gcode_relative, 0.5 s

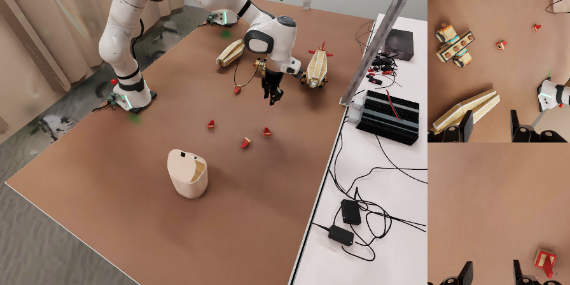R 655 -328 129, 0 0 -100, 78 -63 0, 48. L 479 180 367, -26 -67 -69, -20 -66 72, 45. Camera 861 -1146 848, -33 52 -78, 87 50 -3

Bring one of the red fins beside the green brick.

T1 G91 G1 X28.6 Y-64.0 Z-47.5 A0.4 B0.3 C-10.2 S49.0
T2 G91 G1 X0.0 Y0.0 Z0.0 A0.0 B-0.1 C0.1 S44.3
